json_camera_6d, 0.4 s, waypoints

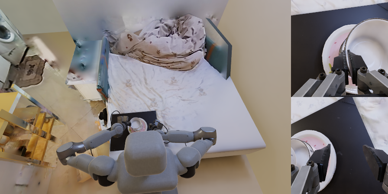R 74 267 1341, -7 -5 100, 95 31 9, 50. L -151 249 1360, 22 3 97, 97 -3 -22, 4. Camera 1455, -2 -54 -84
{"right": {"position": [0.074, 0.267, 1.341], "rotation": [0.315, -0.949, -0.025, 0.946, 0.312, 0.087], "gripper": 0.050}, "left": {"position": [-0.151, 0.249, 1.360], "rotation": [-0.024, -0.999, 0.037, 0.974, -0.031, -0.223], "gripper": 0.004}}

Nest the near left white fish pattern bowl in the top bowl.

{"right": {"position": [0.074, 0.267, 1.341], "rotation": [0.315, -0.949, -0.026, 0.946, 0.312, 0.087], "gripper": 0.051}, "left": {"position": [-0.142, 0.260, 1.389], "rotation": [-0.025, -0.999, 0.039, 0.975, -0.033, -0.219], "gripper": 0.000}}
